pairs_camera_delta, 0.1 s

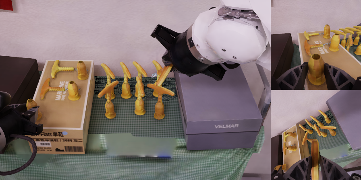R 65 -45 653, -29 17 94, 83 54 16, 13. L -247 46 784, 26 -31 92, 96 20 -21, 29. Camera 728, -2 -72 -70

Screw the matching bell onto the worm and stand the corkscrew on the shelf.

R: position x=+2 y=+0 z=-2 rotation rx=-7.0 ry=+2.3 rz=+19.2 grip=-13 | L: position x=+28 y=-20 z=-14 rotation rx=+3.0 ry=-1.0 rz=+3.3 grip=-29
